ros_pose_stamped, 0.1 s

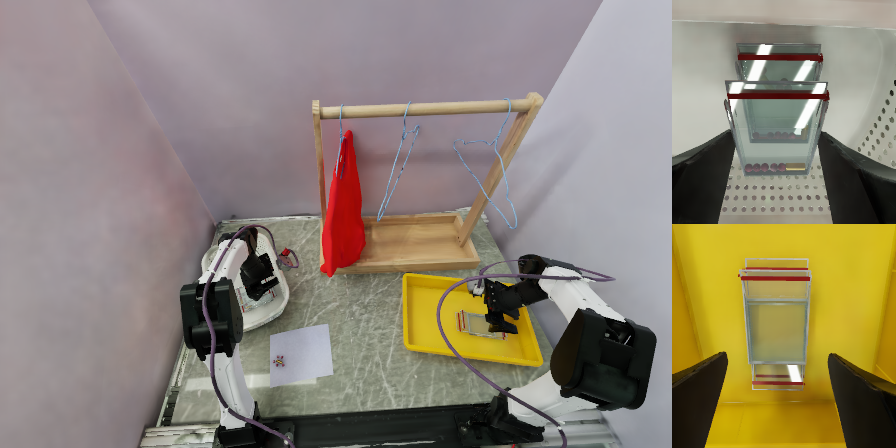R 259 -365 88, 10 46 -88, 97 -23 -1, 85. L 401 347 66, 4 -10 -99, -91 -40 1, 66. Camera -53 73 893, 66 -1 -75, -5 -100 -3
right_pose: {position: {x: 0.2595, y: -0.3649, z: 0.0883}, orientation: {x: -0.762, y: -0.600, z: -0.187, w: 0.156}}
right_gripper: {position: 0.0851}
left_pose: {position: {x: 0.4014, y: 0.3471, z: 0.0659}, orientation: {x: 0.837, y: -0.545, z: 0.044, w: 0.032}}
left_gripper: {position: 0.0660}

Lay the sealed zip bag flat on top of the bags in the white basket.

right_pose: {position: {x: 0.2595, y: -0.3648, z: 0.0883}, orientation: {x: -0.762, y: -0.600, z: -0.187, w: 0.156}}
right_gripper: {position: 0.0856}
left_pose: {position: {x: 0.3999, y: 0.3471, z: 0.0563}, orientation: {x: 0.836, y: -0.545, z: 0.039, w: 0.036}}
left_gripper: {position: 0.0545}
